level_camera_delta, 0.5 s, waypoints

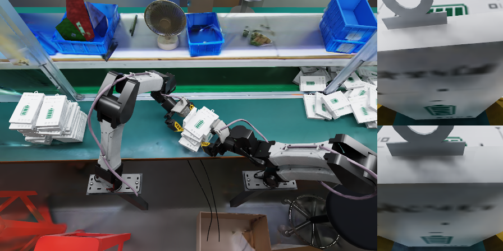R 103 781 367, -69 50 52, 60 1 80, 78. L 11 780 437, 71 53 -47, -59 7 -81, 80. Camera 843, 2 88 47, 100 -2 0

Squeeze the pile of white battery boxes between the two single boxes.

R491470505505500507482 L523475478493504489480
